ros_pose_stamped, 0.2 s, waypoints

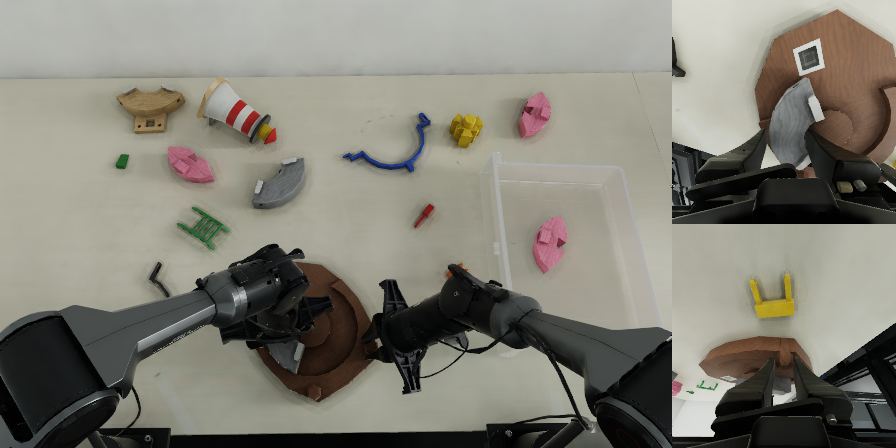R 163 -70 43, -7 50 -87, -99 -15 -1, 23. L 183 79 52, -8 9 -99, 31 -95 -11, 48. Camera 9 -10 834, 42 -1 -91, -1 -100 0
right_pose: {position: {x: 0.1629, y: -0.0702, z: 0.0434}, orientation: {x: -0.735, y: 0.627, z: 0.193, w: 0.172}}
right_gripper: {position: 0.0227}
left_pose: {position: {x: 0.1829, y: 0.0786, z: 0.0515}, orientation: {x: -0.986, y: -0.157, z: 0.034, w: 0.050}}
left_gripper: {position: 0.0481}

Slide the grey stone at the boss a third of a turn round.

right_pose: {position: {x: 0.1608, y: -0.0706, z: 0.0409}, orientation: {x: -0.735, y: 0.628, z: 0.194, w: 0.168}}
right_gripper: {position: 0.0093}
left_pose: {position: {x: 0.1831, y: 0.0783, z: 0.0507}, orientation: {x: -0.986, y: -0.157, z: 0.034, w: 0.050}}
left_gripper: {position: 0.0600}
